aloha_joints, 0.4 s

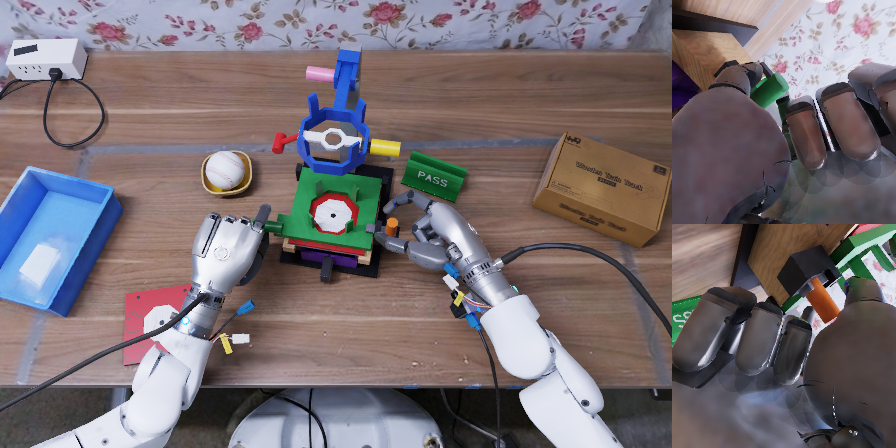R joints -69 -32 -14 -106 -8 3 0, 526 -92 123, 29 85 -44, -93 36 7, 38, tips -49 -136 236, -47 -185 236, -19 -143 134, -1 -140 129, 18 -149 122. L joints 37 52 72 -102 51 40 41, 553 106 97, 75 -16 -64, 64 -2 77, 10, tips -54 155 222, -53 173 223, -29 149 127, -8 150 123, 8 157 114. Camera 149 -4 863, 46 -1 -89, -4 -100 -1
[0.642, 0.913, 1.263, -1.774, 0.892, 0.700, 0.717, 0.10, -0.054, 0.155, 0.222, -0.053, 0.173, 0.223, -0.029, 0.149, 0.127, -0.008, 0.150, 0.123, 0.008, 0.157, 0.114, -1.205, -0.554, -0.250, -1.853, -0.146, 0.057, -0.001, 0.40, -0.049, -0.136, 0.236, -0.047, -0.185, 0.236, -0.019, -0.143, 0.134, -0.001, -0.140, 0.129, 0.018, -0.149, 0.122]

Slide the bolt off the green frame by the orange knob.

[0.642, 0.913, 1.265, -1.776, 0.893, 0.701, 0.716, 0.10, -0.054, 0.155, 0.222, -0.053, 0.173, 0.223, -0.029, 0.149, 0.127, -0.008, 0.150, 0.123, 0.008, 0.157, 0.114, -1.207, -0.555, -0.248, -1.854, -0.146, 0.057, 0.000, 0.08, -0.042, -0.151, 0.230, -0.041, -0.169, 0.231, -0.019, -0.143, 0.134, -0.001, -0.140, 0.129, 0.018, -0.149, 0.122]
